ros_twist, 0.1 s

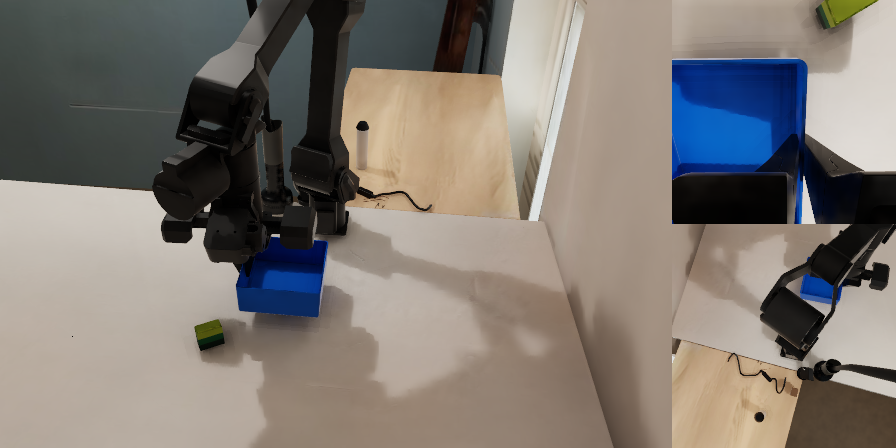R 189 -88 57, -3 0 -100, 1 -100 0, 1. Camera 823 89 581, -82 -7 -57, -9 100 0

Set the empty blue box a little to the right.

twist: {linear: {x: 0.001, y: 0.016, z: 0.006}, angular: {x: 0.01, y: 0.04, z: 0.09}}
gripper: {position: 0.000}
